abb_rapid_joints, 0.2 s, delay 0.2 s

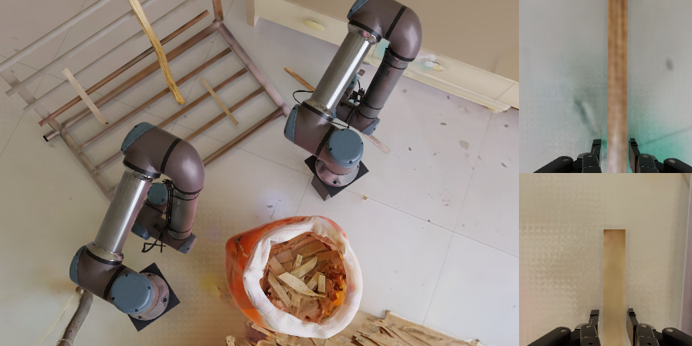R joints 208 -22 139 -206 -90 24, -264 -174 14, 0 0 -100, -100 -9 0, 32. L joints 203 -21 141 -210 -90 101, -241 616 13, 0 0 -100, -22 97 0, 32. Camera 278 -132 2172, -21 15 -97, 57 82 0
T_ROB_R: MoveAbsJ [207.8,-22.4,139.3,-206.4,-89.7,23.5], vmax, fine, tool0;
T_ROB_R: g_MoveTo 31.7;
T_ROB_L: MoveAbsJ [202.9,-20.7,140.5,-210.1,-89.8,100.8], vmax, fine, tool0;
T_ROB_L: g_MoveTo 31.7;

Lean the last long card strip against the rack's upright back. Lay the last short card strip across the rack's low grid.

T_ROB_R: MoveAbsJ [207.8,-22.5,139.1,-206.3,-89.6,23.5], vmax, fine, tool0;
T_ROB_R: g_MoveTo 0.0;
T_ROB_L: g_MoveTo 0.4;
